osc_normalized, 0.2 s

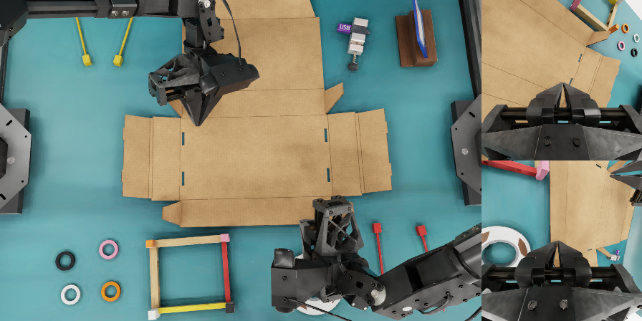R -124 -100 55, 47 34 -82, 86 1 50, 0. L 64 76 45, -61 6 -79, -39 85 36, 0. Camera -166 4 766, 21 0 -98, -2 -100 0

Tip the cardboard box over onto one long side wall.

[0.000, -0.001, 0.003, 0.000, 0.000, 0.000, 1.00, 0.070, -0.032, -0.019, -0.137, 0.136, -0.107, 1.00]
